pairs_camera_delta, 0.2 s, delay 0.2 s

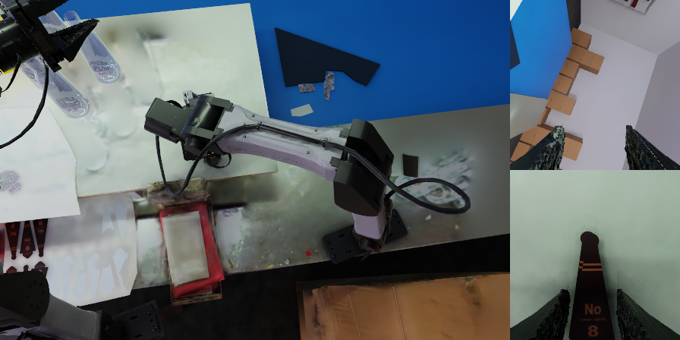R -103 -62 776, -8 -4 100, 98 -18 7, 39. L -262 -243 520, 73 -60 33, -12 -59 -79, 48. Camera 851, 2 -29 -96

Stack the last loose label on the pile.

R: position x=+10 y=-19 z=-40 rotation rx=-0.1 ry=+0.0 rz=-1.5 grip=+1 | L: position x=+0 y=+0 z=+0 rotation rx=+0.1 ry=+0.0 rz=+0.0 grip=+1
